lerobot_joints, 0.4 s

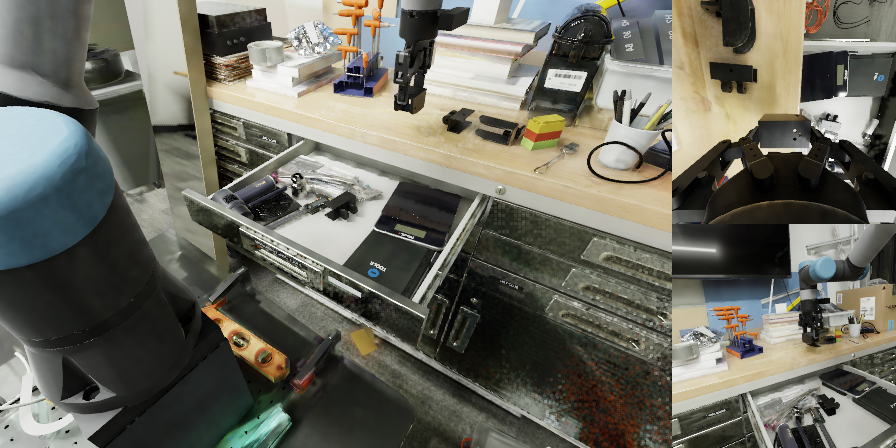R joints -189 -60 91 -122 -90 77, 662 32 93, 0 -1 -100, -100 -8 0, 72. Camera -11 -295 339, 60 48 -64, 62 -79 -1
{"j1.pos": -188.8, "j2.pos": -59.5, "j3.pos": 91.3, "j4.pos": -122.1, "j5.pos": -90.1, "j6.pos": 76.8, "grip.pos": 85}

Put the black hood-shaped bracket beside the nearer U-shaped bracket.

{"j1.pos": -186.9, "j2.pos": -45.5, "j3.pos": 70.4, "j4.pos": -115.0, "j5.pos": -90.1, "j6.pos": 78.7, "grip.pos": 38}
